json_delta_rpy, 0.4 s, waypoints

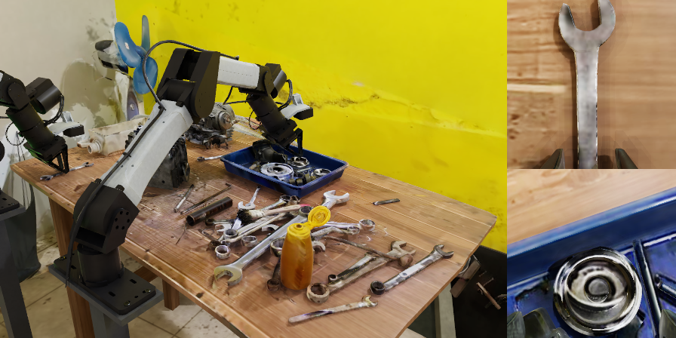R 610 -189 56, 51 -24 -83, -41 -91 1, 69. L 196 248 19, 41 -1 -91, 0 -100 1, 25. Camera -311 -797 463, 72 57 -39, 63 -78 1

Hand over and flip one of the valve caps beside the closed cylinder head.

{"right": {"position": {"x": 19.8, "y": -13.4, "z": -31.7}, "rotation": {"roll": 0.4, "pitch": 0.5, "yaw": 0.0}, "grip": 0.71}, "left": {"position": {"x": -0.2, "y": 0.0, "z": -0.1}, "rotation": {"roll": 0.0, "pitch": 0.1, "yaw": 0.0}}}
